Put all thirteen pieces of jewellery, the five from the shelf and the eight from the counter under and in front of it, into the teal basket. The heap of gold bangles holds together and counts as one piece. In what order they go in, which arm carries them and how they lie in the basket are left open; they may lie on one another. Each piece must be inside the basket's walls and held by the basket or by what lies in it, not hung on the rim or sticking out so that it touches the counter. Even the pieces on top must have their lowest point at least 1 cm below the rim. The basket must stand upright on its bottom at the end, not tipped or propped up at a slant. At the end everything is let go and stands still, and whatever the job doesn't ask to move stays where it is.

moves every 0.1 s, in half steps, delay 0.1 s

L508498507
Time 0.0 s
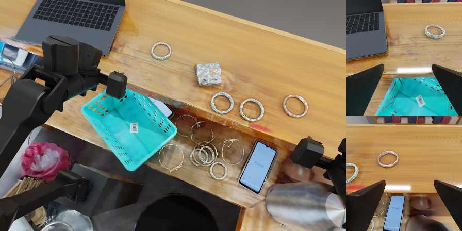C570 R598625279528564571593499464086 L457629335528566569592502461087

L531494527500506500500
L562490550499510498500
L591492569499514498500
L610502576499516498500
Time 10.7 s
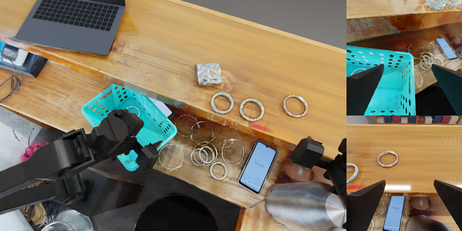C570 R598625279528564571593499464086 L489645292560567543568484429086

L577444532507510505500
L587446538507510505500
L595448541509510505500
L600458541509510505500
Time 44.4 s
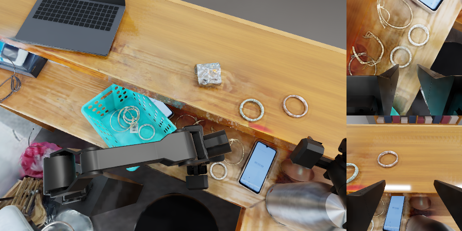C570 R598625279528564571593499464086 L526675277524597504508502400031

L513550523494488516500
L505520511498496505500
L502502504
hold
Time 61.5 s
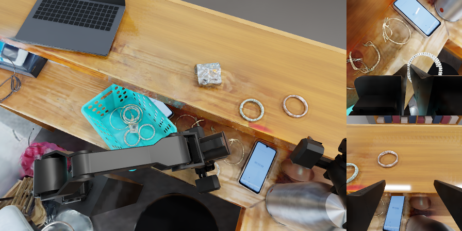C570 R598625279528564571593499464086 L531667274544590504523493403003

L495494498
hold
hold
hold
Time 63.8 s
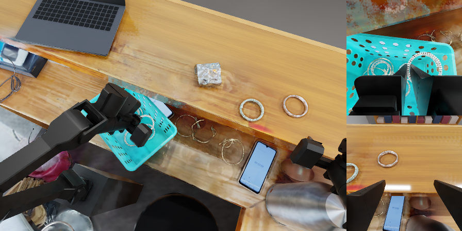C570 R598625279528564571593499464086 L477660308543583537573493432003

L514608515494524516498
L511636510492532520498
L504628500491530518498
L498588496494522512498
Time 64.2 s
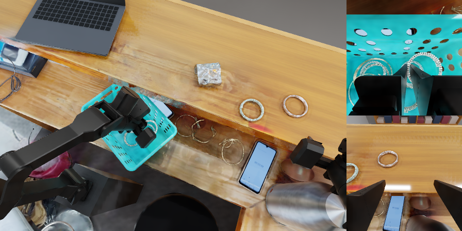C570 R598625279528564571593499464086 L478681310539588526561496421003

L498538496498510505498
L500508500
hold
hold
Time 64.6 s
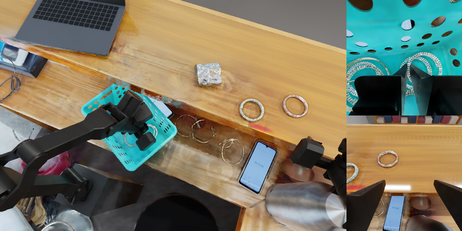C570 R598625279528564571593499464086 L478689310538590522556497417003

hold
L500498500500500500529
L499498498500500500529
L499498498500500500523
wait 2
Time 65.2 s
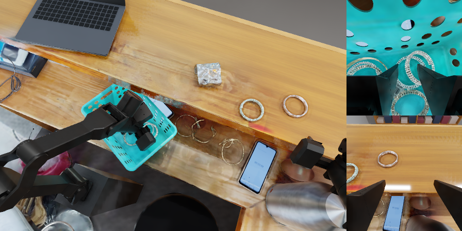C570 R598625279528564571593499464086 L478689310538590522556497417032

hold
hold
L504482503504500498500
L510442502512502492500
L512396497521502483500
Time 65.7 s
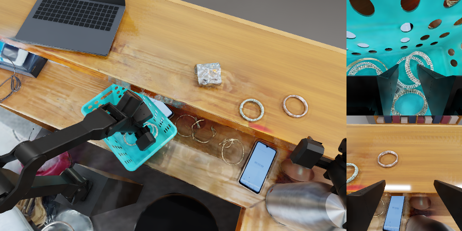C570 R598625279528564571593499464086 L479686310539589524555498417032

L508372489525504479500
L501380484524504480500
L498418486518502487500
L498466492508502494500
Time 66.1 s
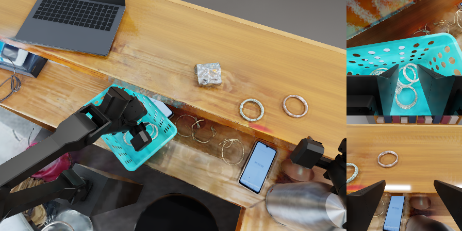C570 R598625279528564571593499464086 L480664308550579536554504416032

L501492497
hold
hold
hold
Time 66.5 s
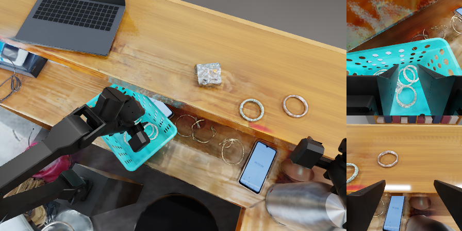C570 R598625279528564571593499464086 L480661308552577538554505416032

hold
L513500496500504500500
L549494483499516498500
L595492463498530496500
L633492440497544495500
L657496411497552493500
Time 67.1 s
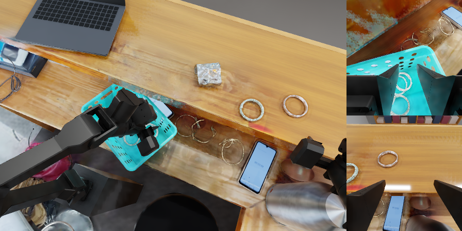C570 R598625279528564571593499464086 L493660302558576529540504409032

L662502384495556494500
L651510365496554495500
L628512361496548495500
L595514379496538497500
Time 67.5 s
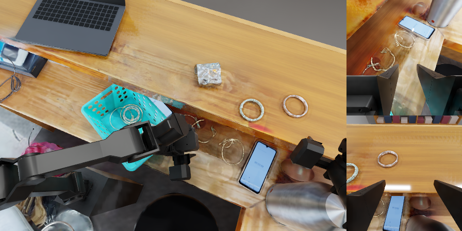C570 R598625279528564571593499464086 L523662279567575503504500400032

L556510422497524499500
L521504470499510498500
L505500496
hold
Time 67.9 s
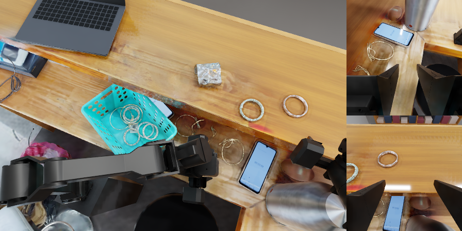C570 R598625279528564571593499464086 L533664265567574492489498401032

hold
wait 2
L510526535499484503500
L524582619501450506500
L521630687501422511500
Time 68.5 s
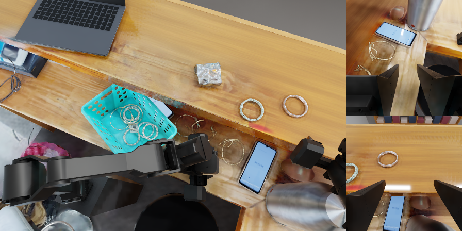C570 R598625279528564571593499464086 L535667270567574496496498400032

L502618666500432509500
L495554578501468502500
L501510515502494499500
hold
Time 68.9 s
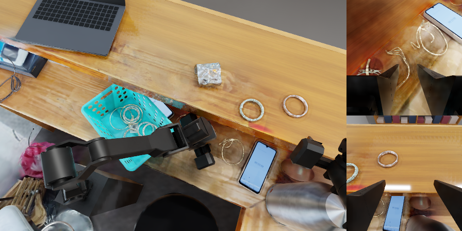C570 R598625279528564571593499464086 L536685295560577521532500405032

hold
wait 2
L503506501
L504514503
L503514501
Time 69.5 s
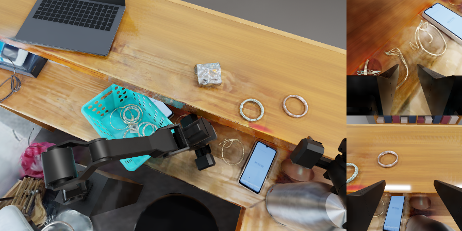C570 R598625279528564571593499464086 L536686295561577521532500405032

L503512501
L503514501
L503516501
L500510500
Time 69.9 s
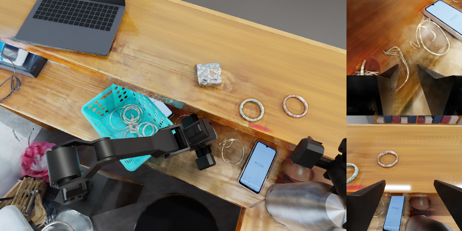C570 R598625279528564571593499464086 L537688295561577521532500405032

L500510500
L501510502
L500508500
L499504498500500500469
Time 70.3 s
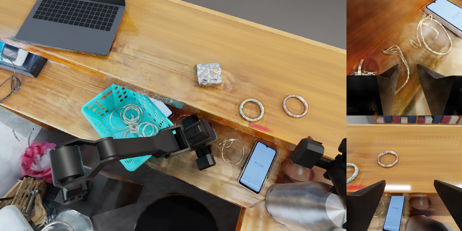C570 R598625279528564571593499464086 L537690295561577521532500405032

L499502498500500500469
L500502500500500500484
hold
hold
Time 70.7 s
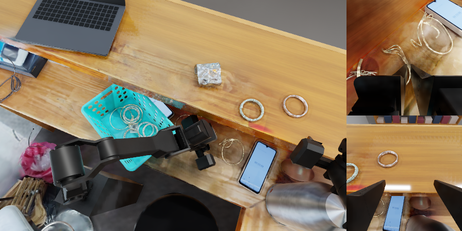C570 R598625279528564571593499464086 L537690296561577521532500405003

hold
L497488499
L495476498
L495470498
L498480501
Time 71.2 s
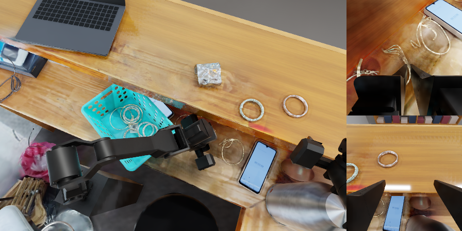C570 R598625279528564571593499464086 L536687295561577521532500405003

L499494498
L499500498
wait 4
L506478484500500496497
L516424441499504485497
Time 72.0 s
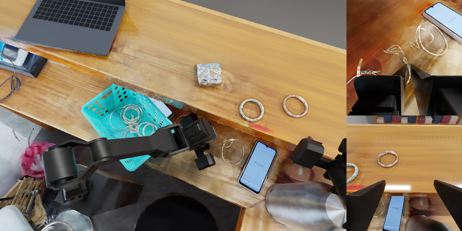C570 R598625279528564571593499464086 L536685295561576521532500405003

L516366395497510475497
L505338371494512469497
L489348376492512470497
L484398417494508478497
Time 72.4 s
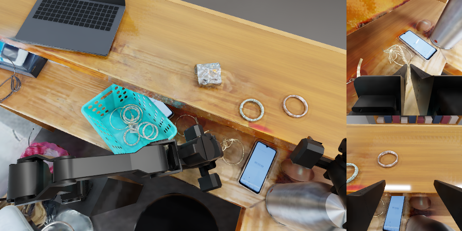C570 R598625279528564571593499464086 L539659274574565515525493403003

L490458465496504491497
L497494495
hold
hold
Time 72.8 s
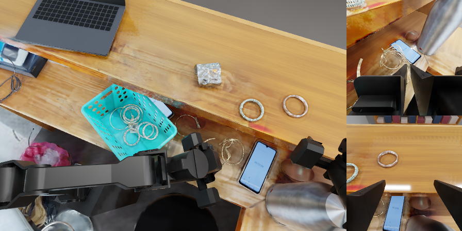C570 R598625279528564571593499464086 L537650267579561512523489403003

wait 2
L485502516501494502497
L446504559501476506497
L392516608500456513497
L342524638500438518497
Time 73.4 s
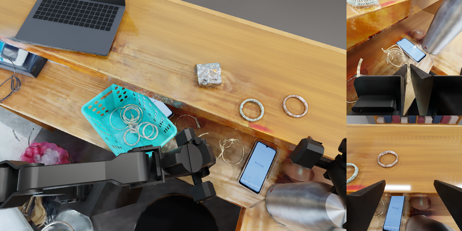C570 R598625279528564571593499464086 L530651275575563520532491406003

L307534635501430520497
L294538612501428521497
L304540581499434521497
L338536551499446516497
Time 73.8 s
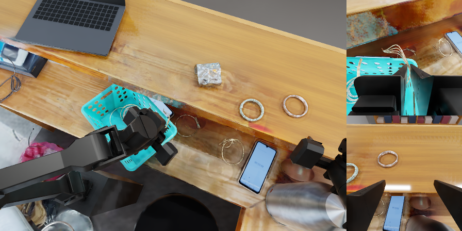C570 R598625279528564571593499464086 L493656300549571551572499431003

L399526524500466509497
L460512508500486504497
L490502503
hold
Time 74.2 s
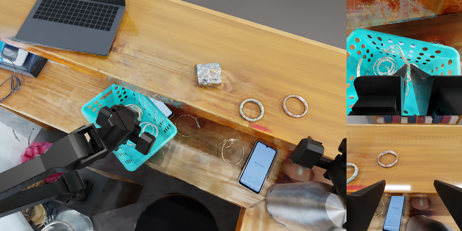C570 R598625279528564571593499464086 L475660305534573559585503447003

hold
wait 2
L500516509498502501497
L497552535493502503497
L485592561486504507497
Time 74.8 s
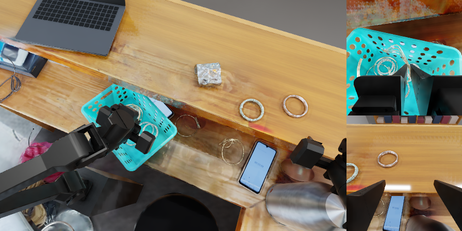C570 R598625279528564571593499464086 L475662307533574558585503447003

L471612569483506506497
L462604560485506501497
L469572537490504498497
L485530514
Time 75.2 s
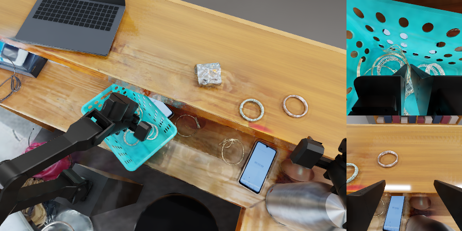C570 R598625279528564571593499464086 L470682318534581548583499444003

L495506504
L497504499
hold
hold
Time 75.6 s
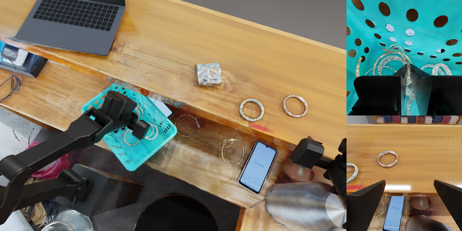C570 R598625279528564571593499464086 L469684319535581548583497444003

L497504499
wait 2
L499500498499500503528
L499498498499500503528
L500496500500500500523
L502494504
L502494504
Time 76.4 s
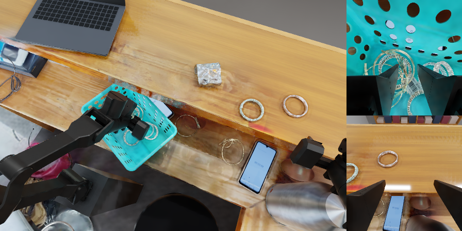C570 R598625279528564571593499464086 L468684319533582547583498444032

L503496501
L503496501
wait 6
L492466515504496494500
L474404537511486481500
L465386539514484478500
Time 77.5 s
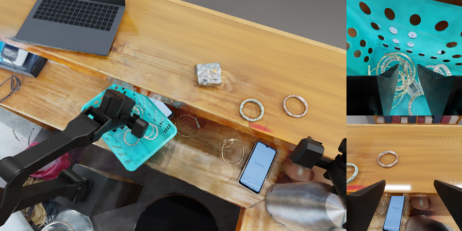C570 R598625279528564571593499464086 L467679321535579550584496446031

L480434518507492488500
L495486503
hold
hold
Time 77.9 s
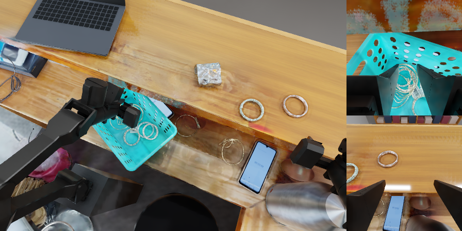C570 R598625279528564571593499464086 L464668325538574555587492451031

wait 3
L490494507502496499500
L460478524504484498500
L419456544511468499500
L382436555513456500500
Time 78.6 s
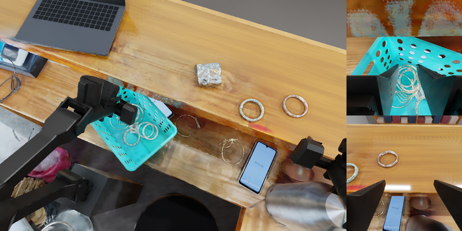C570 R598625279528564571593499464086 L458665328535573559590492457031

L357424549516448501500
L340420532517444503500
L342422514516446506500
L357430498513450505500
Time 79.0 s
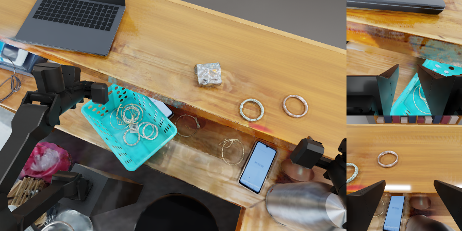C570 R598625279528564571593499464086 L430650337509566575599496491031

L387442488511460504500
L431464486506476504500
L472486493503490501500
L496496500
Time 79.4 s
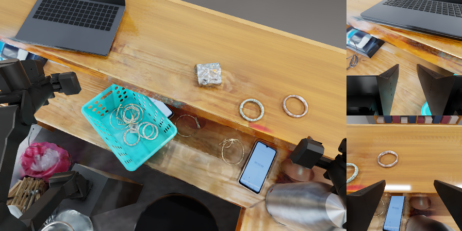C570 R598625279528564571593499464086 L411641336490561579599499514031

hold
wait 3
R491500509498496501500
R465500534493486503500
R429500565487474504500
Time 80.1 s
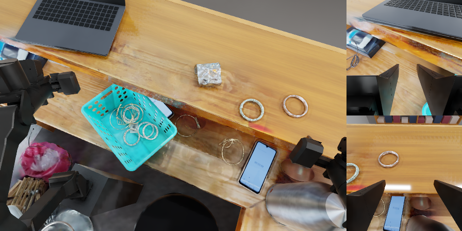C570 R597625280526565571594499466086 L410641336489561579599499514031

R395504586482462504500
R368512590479458503500
R354518584479456501500
R353522568478460500500
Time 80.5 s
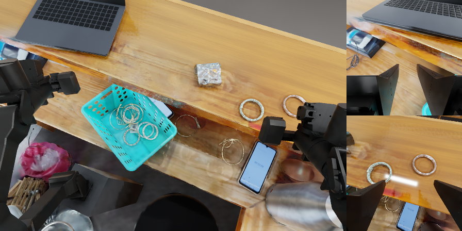C570 R574627297506574566600499492086 L410641336489561579599499514031

R377522548482468500500
R419516526488480499500
R469506508497492499500
R494500501
